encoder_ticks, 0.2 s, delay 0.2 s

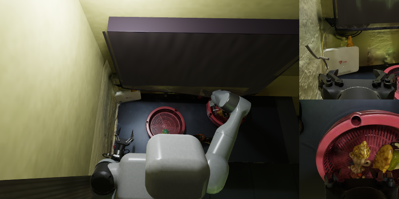R joints 31 62 -145 64 43 -14 -36, 472 -545 126, -5 -47 -88, 99 12 -12, 72. L joints 112 -78 -31 -109 -4 -17 3, 298 208 204, 95 -16 -26, -16 -99 -1, 89. Camera 18 21 1540, 36 2 -93, 3 -100 -1
2406,2758,395,2781,2543,1892,1644,72,3317,1158,1696,811,1998,1853,2082,89

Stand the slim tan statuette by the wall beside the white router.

2394,2757,396,2765,2545,1900,1637,73,3317,1158,1696,811,1998,1853,2082,89
